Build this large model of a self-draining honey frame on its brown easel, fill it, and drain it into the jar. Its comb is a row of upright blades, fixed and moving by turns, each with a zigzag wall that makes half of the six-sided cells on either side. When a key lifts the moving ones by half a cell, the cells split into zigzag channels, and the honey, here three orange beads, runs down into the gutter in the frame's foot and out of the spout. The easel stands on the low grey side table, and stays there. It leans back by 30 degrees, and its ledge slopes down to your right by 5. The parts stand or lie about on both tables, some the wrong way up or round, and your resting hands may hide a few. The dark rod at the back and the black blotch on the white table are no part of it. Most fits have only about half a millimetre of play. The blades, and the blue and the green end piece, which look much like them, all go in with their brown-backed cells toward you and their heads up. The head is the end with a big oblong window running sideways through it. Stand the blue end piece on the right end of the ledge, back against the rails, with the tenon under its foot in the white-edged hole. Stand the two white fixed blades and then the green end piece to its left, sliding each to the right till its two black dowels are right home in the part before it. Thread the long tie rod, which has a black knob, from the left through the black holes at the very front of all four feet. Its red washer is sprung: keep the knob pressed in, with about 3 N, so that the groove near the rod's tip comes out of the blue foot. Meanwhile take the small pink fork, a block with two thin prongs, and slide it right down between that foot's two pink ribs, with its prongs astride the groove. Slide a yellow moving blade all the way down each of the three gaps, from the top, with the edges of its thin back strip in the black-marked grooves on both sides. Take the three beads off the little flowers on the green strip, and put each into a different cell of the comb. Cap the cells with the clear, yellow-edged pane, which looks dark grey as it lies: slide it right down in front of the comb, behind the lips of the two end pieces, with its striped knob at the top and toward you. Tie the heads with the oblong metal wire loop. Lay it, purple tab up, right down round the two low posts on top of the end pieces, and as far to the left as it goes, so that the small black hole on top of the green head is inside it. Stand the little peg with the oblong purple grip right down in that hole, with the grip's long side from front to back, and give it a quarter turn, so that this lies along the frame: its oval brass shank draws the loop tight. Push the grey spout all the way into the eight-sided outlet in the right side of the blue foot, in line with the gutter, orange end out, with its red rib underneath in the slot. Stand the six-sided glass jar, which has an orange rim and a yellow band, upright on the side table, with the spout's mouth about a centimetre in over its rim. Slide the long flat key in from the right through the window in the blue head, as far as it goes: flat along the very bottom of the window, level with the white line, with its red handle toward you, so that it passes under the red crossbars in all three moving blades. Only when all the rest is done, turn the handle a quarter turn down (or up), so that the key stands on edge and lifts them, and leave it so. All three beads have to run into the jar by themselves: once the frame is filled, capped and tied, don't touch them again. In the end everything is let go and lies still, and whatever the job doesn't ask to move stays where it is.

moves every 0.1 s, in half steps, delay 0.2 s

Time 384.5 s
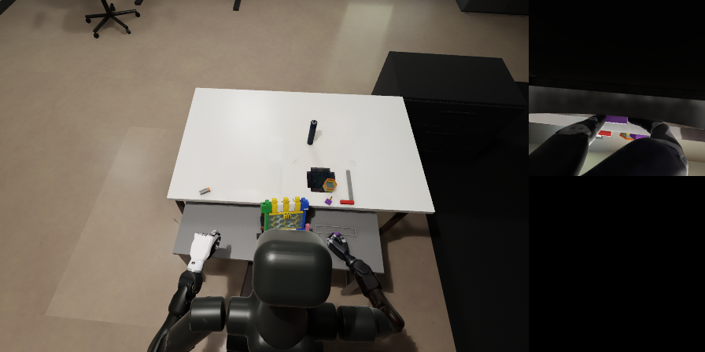C558 R595834371516534593401509513023e622793272 L465785350551556565500425566000e421795249

R515462513500502502490 L556522522497518512500
R515450519502502504490 L566524528499520510500
R518442527502502506490 L568524525499520512500
R516434535505502508490 L568526523497522516500
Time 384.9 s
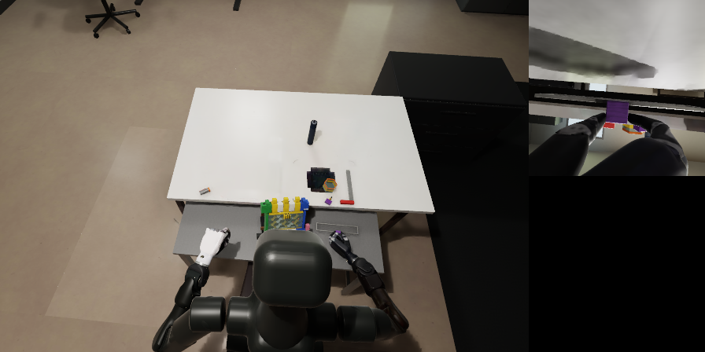C558 R597829372516535592401507514023e625791272 L475790354554561558511426567000e423799258

R515426541507502508490 L568522521499522516500
R507428542505500508490 L564520522499520516500
R501426542503500508490 L559518518499520516500
R499422544505502510490 L559518516501520516500
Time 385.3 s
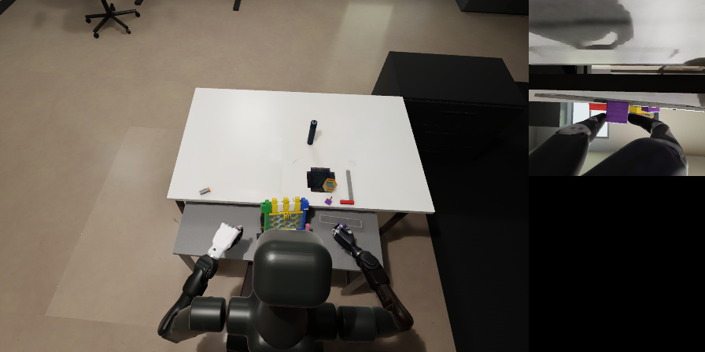C558 R599818378515535593401501516023e628788276 L487796358555568549528430566000e425801269

R500444532504500506490 L539510513501512512500
R494448530502500506490 L535512512501510512500
R488440533501500508490 L541518511501514516500
R483424539503498510490 L551522511501518520500
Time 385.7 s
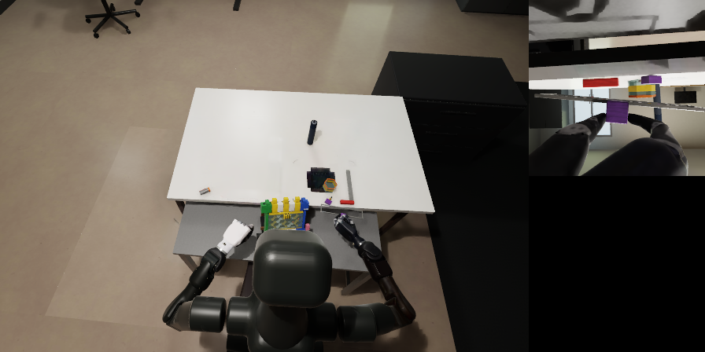C558 R598808384514535593401495516023e629785281 L496799360553573543540433563000e427802278

R490444529502498506490 L533510510503512514500
R486446527500498504490 L531508510503510512500
R476440528499498508490 L533516510501512518500
R468426532501496508490 L543520509501516520500
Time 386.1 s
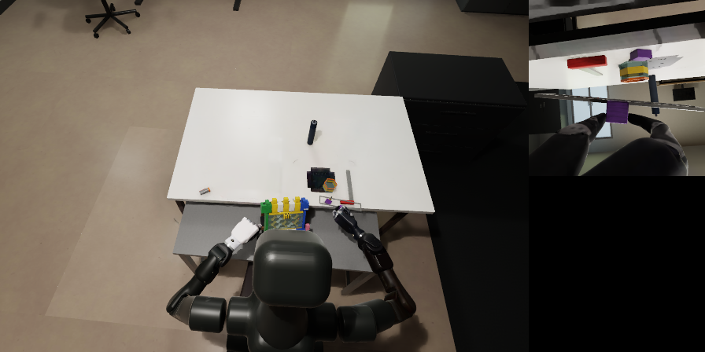C558 R595798390511537592402490516023e630782287 L503802362549578539552438558000e429802286

R480444525502496506490e514464535 L529508508503510514500
R473450522500496504490e517460537 L519508511503506510500
R467442522498496502490 L513514513503504508500e498490526
R456430525498494504490 L515520515503506508500e498490528
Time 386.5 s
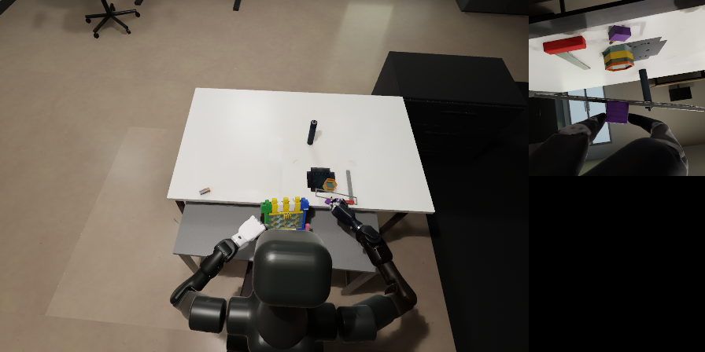C558 R590789394507539592402485514023e631779292 L508805363545582536561442554000e431801292

R465446518500494504490 L509512511502504506500
R459454513498494502490e511454539 L505508510502502506500
R444458508494492500490e511444545 L507508508502502506500
R441440512498490498490 L509512507502502506500
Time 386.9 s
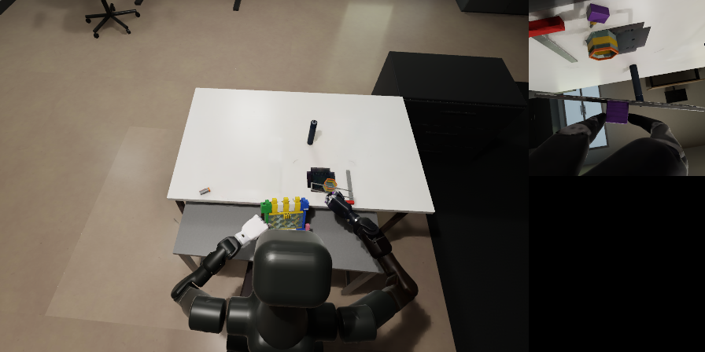C558 R582782397503544590402482511023e631773300 L511808365543583535565444552000e432800296

R465442514 L506508506
R454462505498494498490e501456538 L506504504502502502500e493490517
R438474498494492496490e497450544 L504504504502502504500e491488517
R430460499496490494490 L502506506
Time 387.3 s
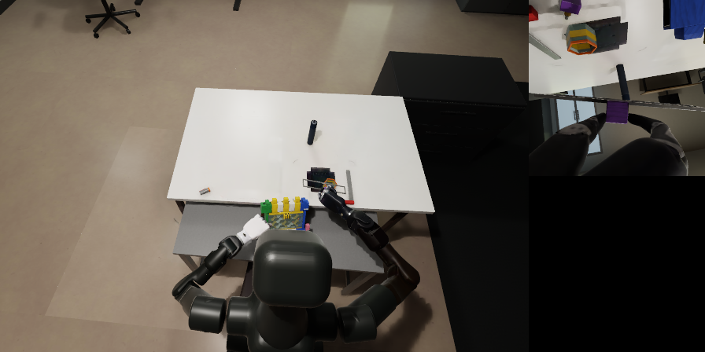C558 R572775398499547588402483507023e631765308 L512809366542584536567445550000e432800297

R456452505502494498490 L500504506
R448472498500490496490
R433488488493490492490e485454545
R419490485491488493490e478446554 L498500502
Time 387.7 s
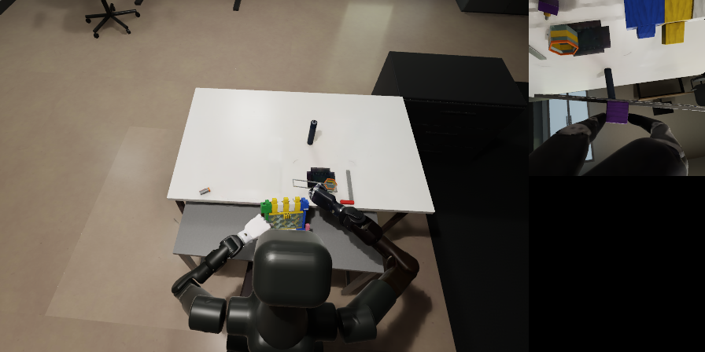C558 R562770398496549587401487503023e629759315 L513810367541584535568446550000e432799299

R446466498502492496490
R448468500504494496490
R437496486495492490490e471464542
R422506479493488488490e465458546 Le492494507
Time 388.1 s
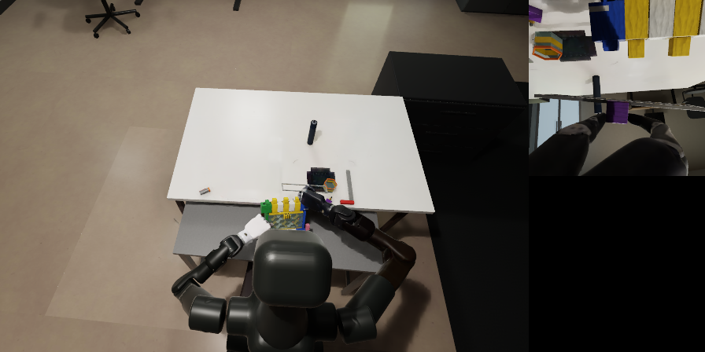C558 R551769396495553585400492499023e626753322 L513810367541584536568446550000e431799299

R441484490500492494490 Le492492507
R458486497504496498490
R467510492500496498490e481480521
R469520490498496496490e483478519
